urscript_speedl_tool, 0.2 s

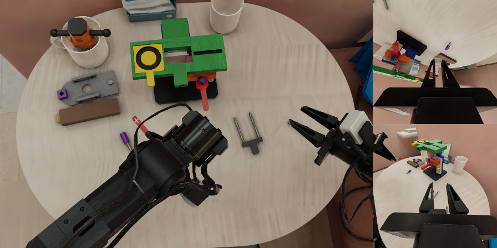R 223 739 210, -76 22 61, 63 3 77, 27. L -51 754 155, -14 91 40, -73 17 -66, 15. Camera 910, 0 97 26, 100 0 0

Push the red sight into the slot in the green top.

speedl(in_tool([0.000, 0.000, 0.000, 0.00, 0.00, 0.00]), a=5) # right
rq_move(186) # right
speedl(in_tool([0.047, -0.080, -0.057, 0.37, -0.31, 1.20]), a=5) # left
rq_move(255) # left
